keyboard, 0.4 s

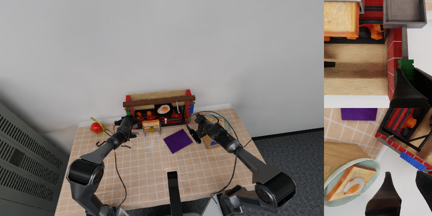R 188 710 497, -9 69 72, -58 -63 53, 42. L -226 755 577, -9 50 86, -99 0 -11, 18. Camera 939, -2 76 65, 100 3 0

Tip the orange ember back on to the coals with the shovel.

R> d9 r27 s23 k4 e12 j25 L> x18
